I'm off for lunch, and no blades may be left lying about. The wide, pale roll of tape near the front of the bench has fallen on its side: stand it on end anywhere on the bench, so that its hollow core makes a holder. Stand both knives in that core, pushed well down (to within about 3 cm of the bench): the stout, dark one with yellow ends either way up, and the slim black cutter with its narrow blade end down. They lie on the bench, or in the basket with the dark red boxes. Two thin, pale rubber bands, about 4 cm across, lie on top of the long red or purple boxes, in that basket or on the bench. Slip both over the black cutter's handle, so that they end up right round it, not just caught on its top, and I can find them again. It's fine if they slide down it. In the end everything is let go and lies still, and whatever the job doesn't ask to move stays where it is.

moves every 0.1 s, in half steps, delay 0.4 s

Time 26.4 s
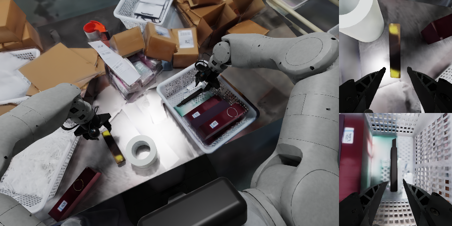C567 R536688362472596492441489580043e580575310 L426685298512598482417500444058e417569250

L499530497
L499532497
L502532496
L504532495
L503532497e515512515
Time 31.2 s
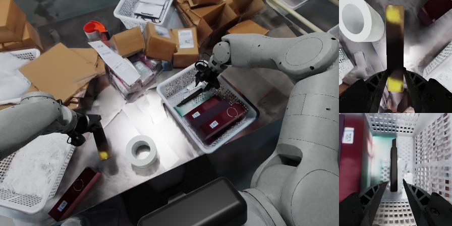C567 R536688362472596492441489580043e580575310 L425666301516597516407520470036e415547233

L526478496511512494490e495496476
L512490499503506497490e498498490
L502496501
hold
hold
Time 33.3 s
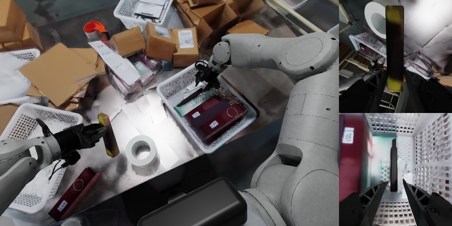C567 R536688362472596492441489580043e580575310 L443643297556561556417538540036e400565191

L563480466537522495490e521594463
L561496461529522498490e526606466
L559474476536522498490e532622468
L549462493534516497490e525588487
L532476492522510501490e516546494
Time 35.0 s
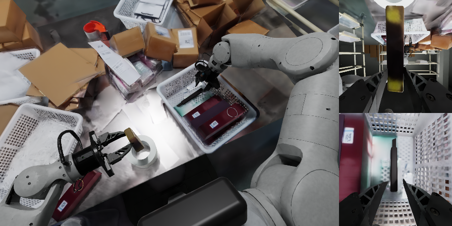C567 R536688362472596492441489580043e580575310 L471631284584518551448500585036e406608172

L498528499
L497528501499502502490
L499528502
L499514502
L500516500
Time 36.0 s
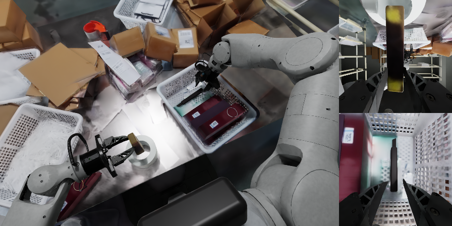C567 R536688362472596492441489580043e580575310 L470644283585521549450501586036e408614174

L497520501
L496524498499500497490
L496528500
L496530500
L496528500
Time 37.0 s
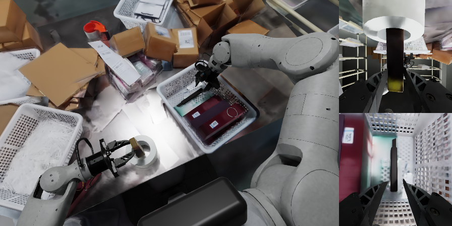C567 R536688362472596492441489580043e580575310 L468658283585520548450503587036e412622175

L497528501
L497528501499500497490
L500524500
L500514500500500500518
L500502500500500500518
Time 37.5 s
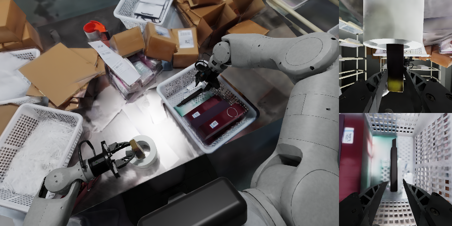C567 R536688362472596492441489580043e580575310 L467665283585520548450504587036e413625176

L499500502500500500516
hold
hold
hold
hold
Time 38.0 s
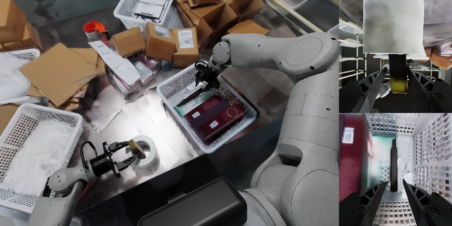C567 R536688362472596492441489580043e580575310 L467668283585519548450504587051e415627177

L492500494
L482498490
L477498488
L481498489
L482500490
L484500491
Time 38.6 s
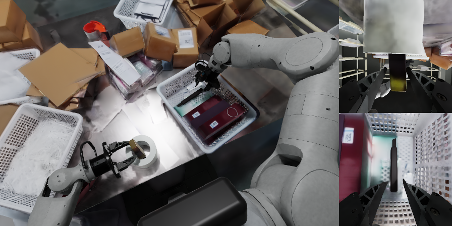C567 R536688362472596492441489580043e580575310 L466668282586519548450504587053e414627177

L485500494
L487494494500500500466
L485488494500500500466
L486480492500500500479
L490474493
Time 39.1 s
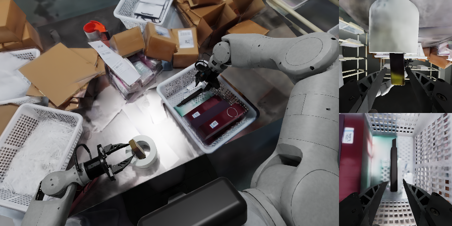C567 R536688362472596492441489580043e580575310 L462668280586519548450504587053e413624176

L492474494
L495486496
L499496497
hold
hold
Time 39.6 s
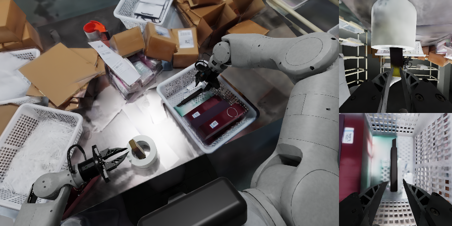C567 R536688362472596492441489580043e580575310 L459664279586519548450505587020e412621174

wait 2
L494500499497498501500e496492498
L478506499489494506500e488474497
L459516499478486510500e476450494
L440526498467480516500e469426497
L425538487457478523500e464404502
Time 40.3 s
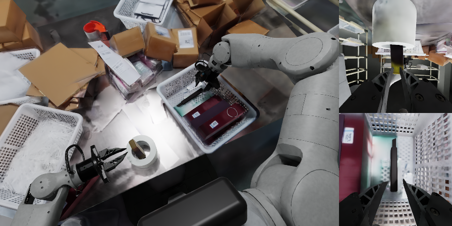C567 R536688362472596492441489580043e580575310 L459662278585519548450505586020e410618174

L413542479452476529500e464386513
L404548469447476536500e467374525
L402552455444478543500e474368539
L392544448445480550500e485368550
L401538437445486550500e495374566
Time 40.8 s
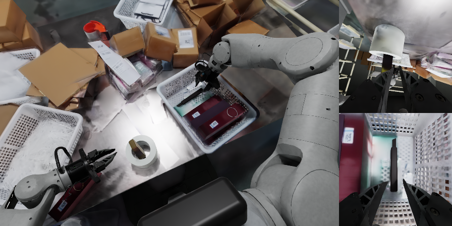C567 R536688362472596492441489580043e580575310 L444668278572544553434520573020e404602174

L407534422445490550500e505384574
L413518425450494550500e512398577
L423504431456498546500e518414573
L438496442465502539500e521434566
L454492456474502530500e519452552
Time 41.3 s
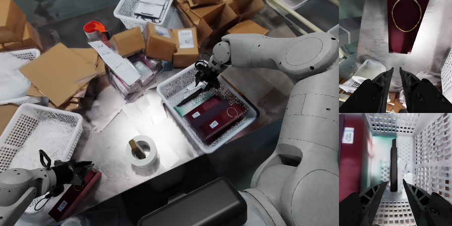C567 R536688362472596492441489580043e580575310 L418680266535588532413518547020e400571185

L473494473484502517500e512472532
L490498489495502507500e505490513
L499500497
hold
hold
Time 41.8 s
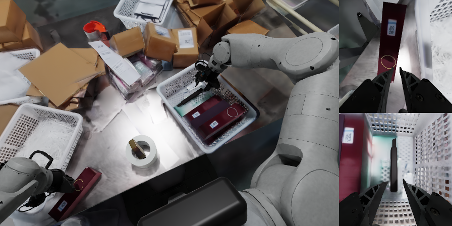C567 R536688362472596492441489580043e580575310 L402681252503600503409502541020e404553200

hold
R500512500496500500500
R498524499489500500500
R500530500487500499500
R499530502489500500500
R499520502493500501500
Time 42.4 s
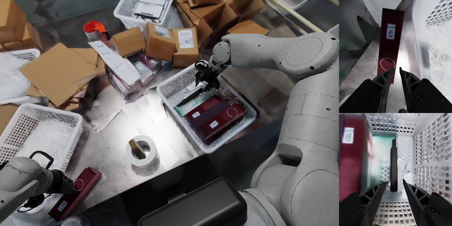C567 R536688362472596491441490580043e579576311 L401681250500600500409500542020e404552202

R497520501e473510506
R497524501e473506506
R503530497
R503518497
R500506500500500500460
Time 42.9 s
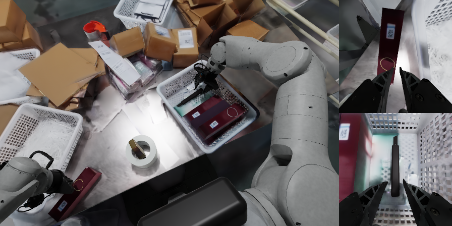C567 R536694361471594483441496581043e574583313 L401680250500600500409500542020e404552202

R499500502502500501460
R500500500500500500471
R501500498501500498479
R502500501501500498479
R500500500500500500478
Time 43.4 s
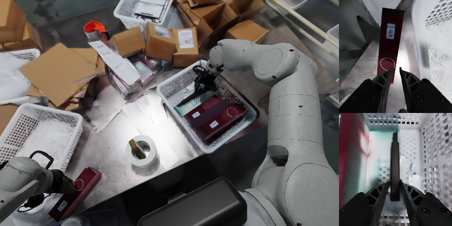C567 R535698361472594483441497581029e571585314 L401680250500600500409500542020e404552202

R500488500
R500476500
R499468502e496470498
R499470502e494468499
R502470501
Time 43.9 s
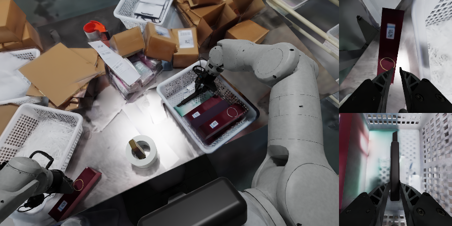C567 R535698361472595483441496580022e571584314 L401680250500600500409500542020e404552202

R500468500
R500468500
R499474502
R500488500
hold
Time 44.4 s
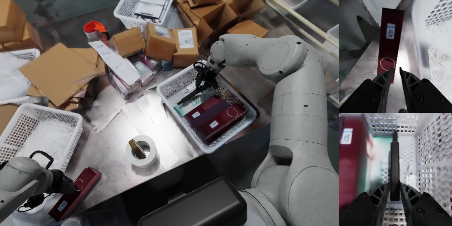C567 R535691361472594483441496580022e571578313 L401680250500600500409500542020e404552202

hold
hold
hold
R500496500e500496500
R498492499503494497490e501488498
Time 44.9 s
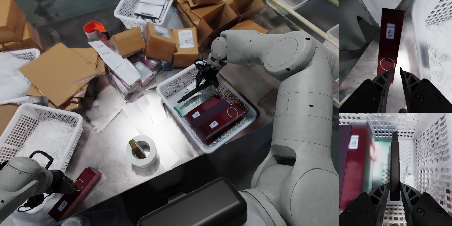C567 R535687361472594483441496580022e572575313 L401680250500600500409500542020e404552202

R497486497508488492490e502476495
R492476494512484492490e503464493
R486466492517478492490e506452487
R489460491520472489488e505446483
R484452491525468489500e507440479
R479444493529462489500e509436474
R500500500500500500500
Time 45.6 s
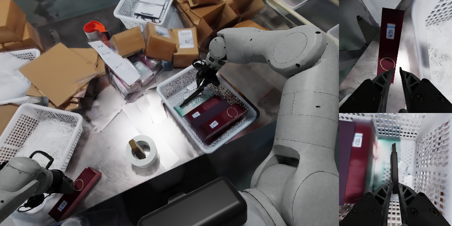C567 R535683361478597488433494574006e573570311 L401680250500600500409500542020e404552202

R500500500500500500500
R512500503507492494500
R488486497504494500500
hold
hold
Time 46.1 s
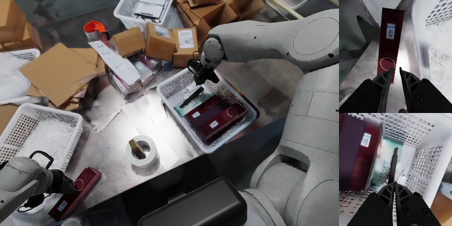C567 R534676360486599499421490560000e574560308 L401680250500600500409500542020e404552202

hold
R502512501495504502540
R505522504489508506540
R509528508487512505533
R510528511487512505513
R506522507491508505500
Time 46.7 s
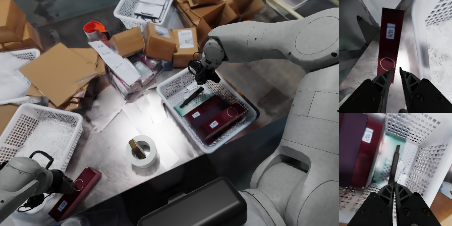C567 R534676360487599500419490558005e574560308 L401680250500600500409500542020e404552202

R506522507492508503500
R504524506489510504500
R507528510489510506500
R508530508489510506500
R506522507492508503500
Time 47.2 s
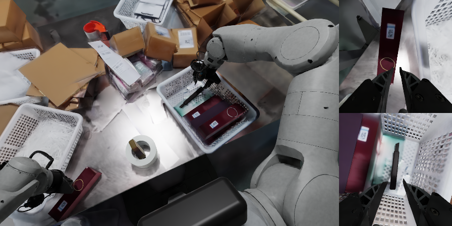C567 R535681361483598492424492565043e573567310 L401680250500600500409500542020e404552202

R503522503495504502500
R497524501
R498530499497502501500e478522506
R496528500497502501500e475522507
R504530500
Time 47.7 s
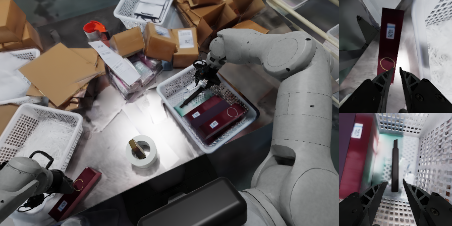C567 R537688363478596485431495572043e571576313 L401680250500600500409500542020e404552202

R501530498
R497530497
R496526498
R496514498499500502460
R496504498499500502460
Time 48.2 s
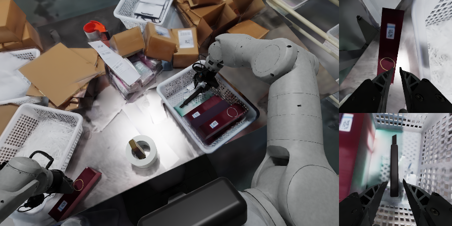C567 R537694363476596483432496573043e568581314 L401680250500600500409500542020e404552202

R497500501500500500471e488498501
R497500501500500500479e488498501
R502500501500500500478
R502500501500500500478
R500488500
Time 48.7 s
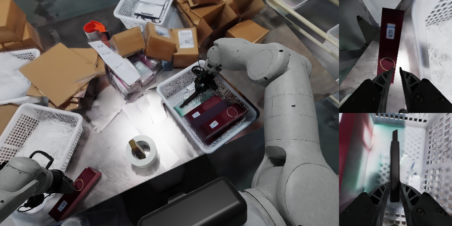C567 R536698362476596483432496573022e566584314 L401680250500600500409500542020e404552202

R497476501
R499468502
R502468501
R502470501
R500470500
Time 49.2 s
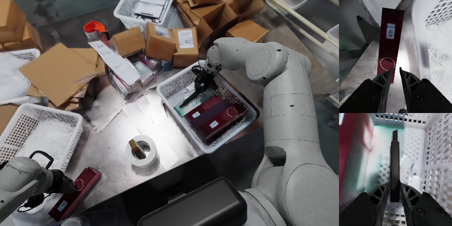C567 R536697362476596483432496573022e566583314 L401680250500600500409500542020e404552202

R500470500e495470498
R500470500e493472497
R502482501
R500494500
hold
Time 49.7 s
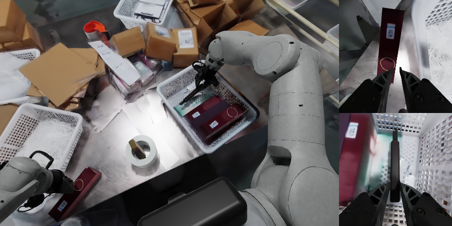C567 R536689362476596483432496573022e567578314 L401680250500600500409500542020e404552202

hold
R502498496e500496500
R506492496503496499490e508486497
R511482494505492498490e518474493
R512470492509490500490e528462486
R509460489513486501490e537454481
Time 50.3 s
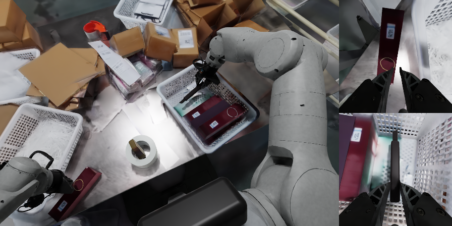C567 R536686362476596483432496573022e567574313 L401680250500600500409500542020e404552202

R505454485514482502490e544448475
R495448481518478504490e550448470
R482442477521472507490e555448463
R466434472524466510490e558452458
R453430468529464513490e560456452
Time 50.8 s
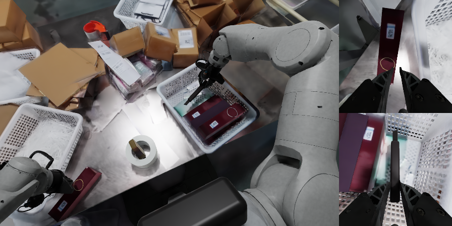C567 R540681360480597488425492565022e573566310 L401680250500600500409500542020e404552202

R439424465532462516490e561464450
R428420460531458518490e559472450
R423418457533456519490e554482452
R418416453535458520490e551488453
R420420449532462521490e547494457
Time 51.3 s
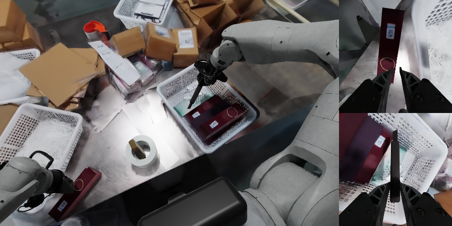C567 R534666355475597504411475537022e587555300 L401680250500600500409500542020e404552202

R427426448531464520490e538498462
R439436454526470516490e531500470
R456454461518478510490e522502479
R474472475510486507490e512502488
R487486490505494504490e505500493
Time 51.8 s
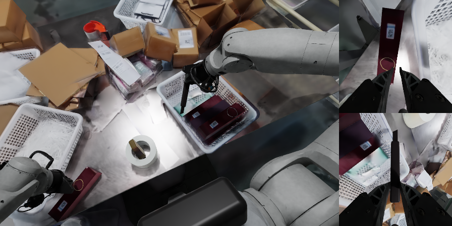C567 R515646344455587520411456492022e600552289 L401680250500600500409500542020e404552202

R497496497
hold
hold
hold
R500504500e500500500
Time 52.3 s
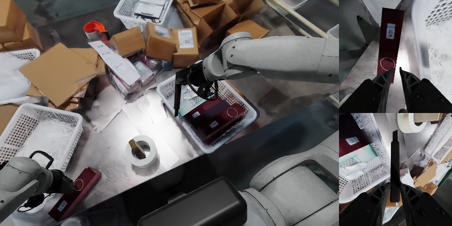C567 R507638338447581523416452474022e604552285 L401680250500600500409500542020e404552202

R496506500504498500490e498502504
R490512502513492499490e498502505
R483514499518486499490e494504508
R476516494522482501490e493506512
R466514487525478502490e492506514
R458512477527474503490e491508516
R449506467530468507490e488508517
R440502452530464511490e488510517
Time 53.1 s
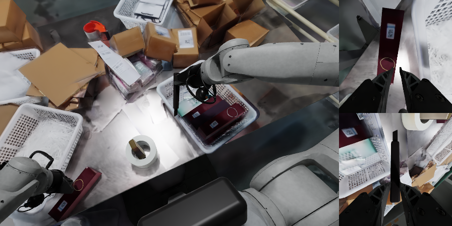C567 R505639339446579528417455466022e604552286 L401680250500600500409500542020e404552202

R436498437527460514490e488512519
R434492421526456516490e488512519
R437488409525456518490e488512517
R442484398522454519490e488512517
R449482392518456519490e491512516
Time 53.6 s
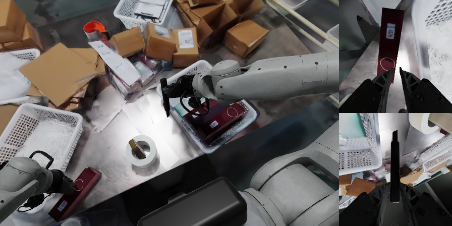C567 R492640332431565532436466431022e602555290 L401680250500600500409500542020e404552202

R459480395513460519490e492512514
R470480399510464517490e493510512
R480484415509470515490e494508508
R488488433506476511490e495506507
R494494460502486505490e496504505
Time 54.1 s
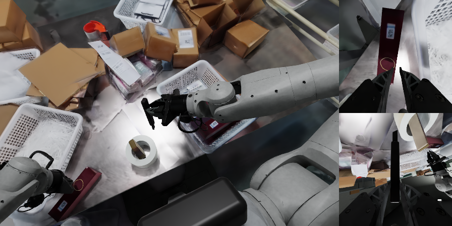C567 R477635309412545513474477406022e599558294 L401680250500600500409500542020e404552202

R498498484e499500502
R500500496
hold
hold
hold
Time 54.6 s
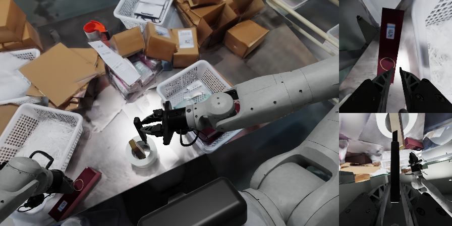C567 R473631292407536497496481402022e598560296 L401680250500600500409500542020e404552202

R499512497
R499524497501502498490
R500532500
R498530499
R500532500501504498490
R500532500
R500522496
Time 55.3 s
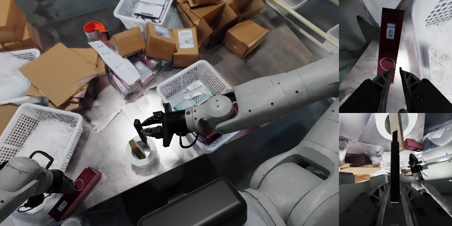C567 R473634292407536497496482402022e596560297 L401680250500600500409500542020e404552202

R495520496
R492522494
R492528492499500497490
R492530492
R490526493
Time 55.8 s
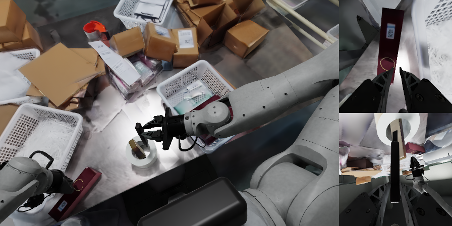C567 R472641291407537499494482402022e592563301 L401680250500600500409500542020e404552202

R493528495496500498490
R497530497
R501532498496502498490
R501532498496502498490
R499530497496500498490
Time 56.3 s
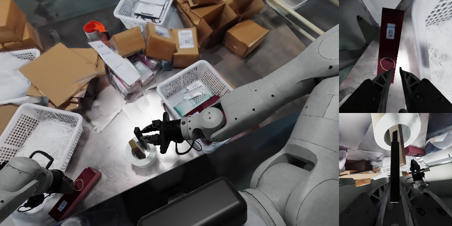C567 R470646290408538499494482402022e587565305 L401680250500600500409500542020e404552202

R499530497496500498490
R499530497496500498490
R499530497
R498528499496500498490
R500530500495500498490e469506511
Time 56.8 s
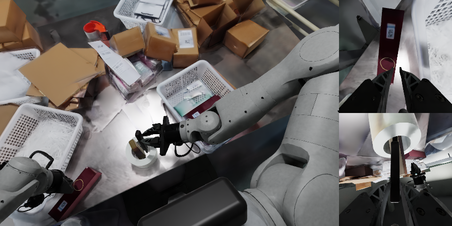C567 R470654289408539498493479403022e582570309 L401680250500600500409500542020e404552202

R499530502495500498490e465504511
R502534501
R501534503496500498490
R500534500495500498490
R499532502495500498490e466508509
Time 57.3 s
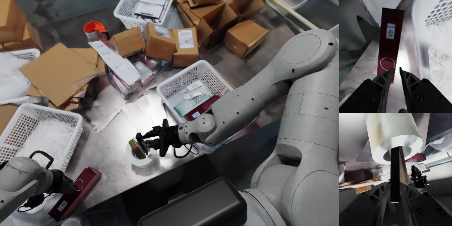C567 R470661288408540496493475403022e577574311 L401680250500600500409500542020e404552202

R497520501e462496507
R502512501499500497514
R502502501501500498513
R502500501500500500511
hold
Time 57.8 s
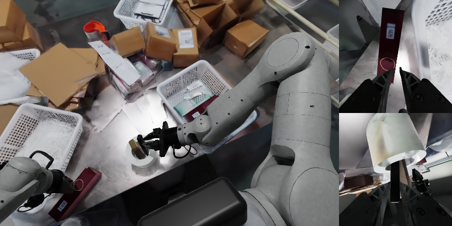C567 R470669288409541495493471404022e571576313 L401680250500600500409500542020e404552202

hold
hold
R502504510501500498516
R503508519500500500516
R510502517500502500509
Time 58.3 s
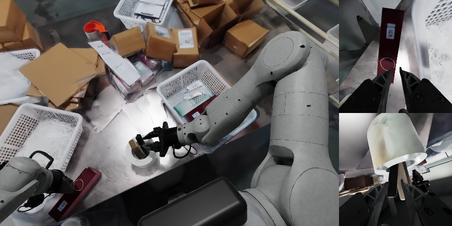C567 R470669288409541494493471404034e569576313 L401680250500600500409500542020e404552202

R518496510e499484497
R518492504e499478497
R517492501
R515492500
R513492501
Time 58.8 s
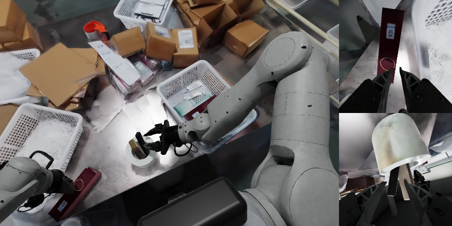C567 R471670291409542495492471405049e570576313 L401680250500600500409500542020e404552202

R510494502
R513488501
R515480500
R514474502
R513472501
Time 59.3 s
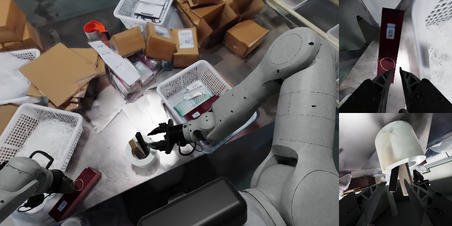C567 R475669291409542495492471405049e572572312 L401680250500600500409500542020e404552202

R506482501
R502492501
hold
hold
hold
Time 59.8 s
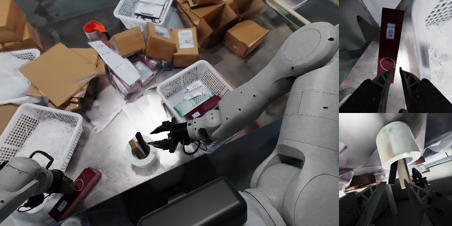C567 R478664291409542495492471405049e576568310 L401680250500600500409500542020e404552202

hold
R503502503503498497500e501494498
R513506510507496490500e505482493
R526508525512492483500e511464485
R541506540518490475500e515448476
R558506558523492468500e522436466
R572500569523494462500e528432456
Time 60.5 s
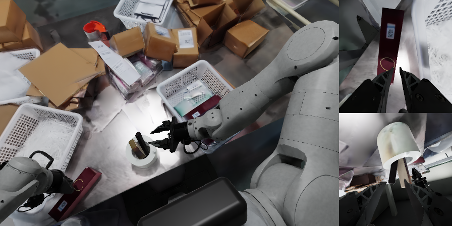C567 R479664292410544495492473404049e577566309 L401680250500600500409500542020e404552202

R587494575522498459500e532430446
R595480583522502459500e535432439
R604472581520506459500e539438432
R607462575517510462500e539446430
R603458565513514464500e539456432
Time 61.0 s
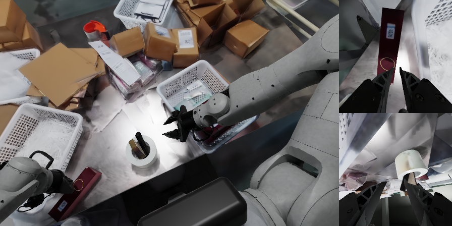C567 R494667303427569497494490401049e582553301 L401680250500600500409500542020e404552202

R592456554511514470500e536468437
R575460539510514478500e530478446
R558468528507512484500e523484458
R534480513504506491500e514492473
R512490507e507496490
